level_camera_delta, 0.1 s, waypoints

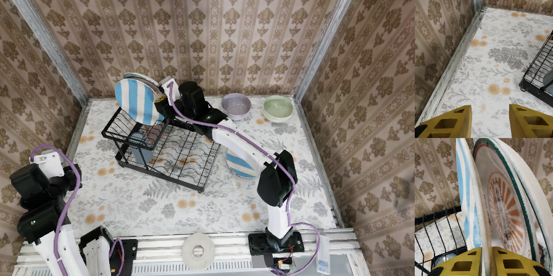R -163 594 553, -79 28 55, 59 10 80, 6. L -433 654 316, -28 55 79, 94 0 34, 30. Camera 924, 1 83 56, 100 -1 0

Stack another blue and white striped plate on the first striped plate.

R495450505508503519494 L500500500501501500499
